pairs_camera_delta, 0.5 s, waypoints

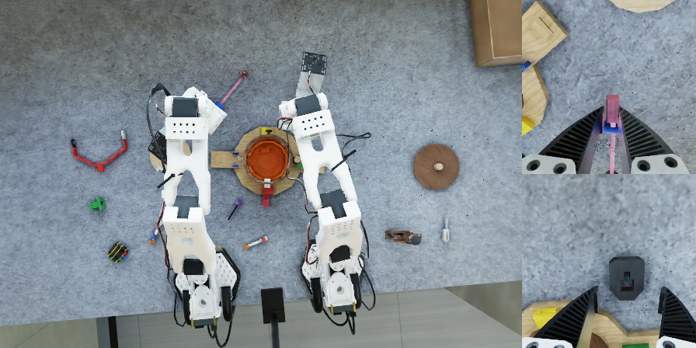R 75 -93 672, 3 1 100, 99 13 -3, 39. L -100 -108 650, 3 -8 100, -77 -63 -3, 8. Camera 696, -1 -1 -100

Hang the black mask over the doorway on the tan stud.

R: grip=+1 | L: position x=-48 y=+29 z=-13 rotation rx=-1.6 ry=-2.4 rz=+39.7 grip=-8
